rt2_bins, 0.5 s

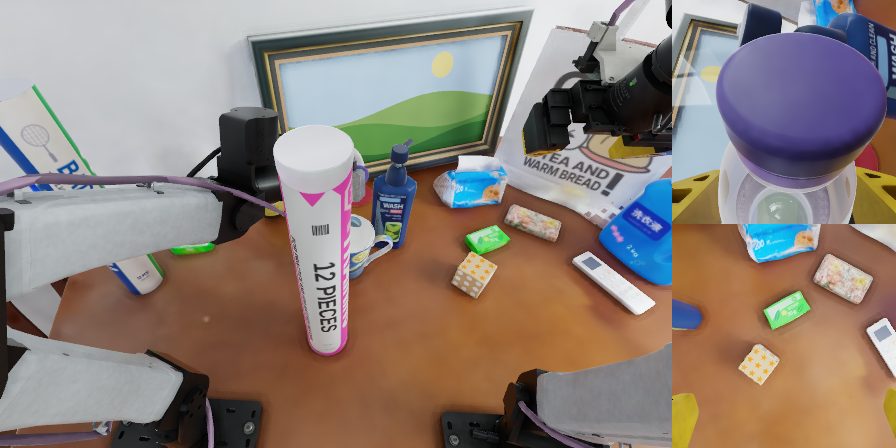R 276 -280 298, 44 -1 -90, -2 -100 0, 94. L 350 24 209, 67 -69 -28, -44 -6 -90, 62. Camera -89 5 540, 68 5 -73, 5 -100 -2

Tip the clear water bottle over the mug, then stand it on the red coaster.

0 128 128 128 128 128 128 0 142 131 140 100 186 160 200
